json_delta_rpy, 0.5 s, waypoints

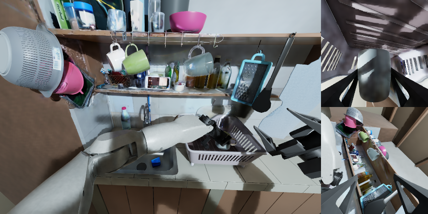R 425 -267 563, 51 69 51, -27 -44 86, 89. L 658 -307 285, 21 -72 -66, 95 31 -3, 74. Base. Camera 145 59 742, 90 0 -44, 1 -100 1

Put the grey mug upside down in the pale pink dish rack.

{"right": {"position": {"x": 0.1, "y": -0.1, "z": 0.0}, "rotation": {"roll": 0.1, "pitch": 0.0, "yaw": -0.1}}, "left": {"position": {"x": 1.6, "y": -31.0, "z": -33.9}, "rotation": {"roll": 3.5, "pitch": -0.6, "yaw": -0.9}, "grip": 0.37}, "base": {"forward": -0.2, "left": 0.0, "turn_left": 0.0}}
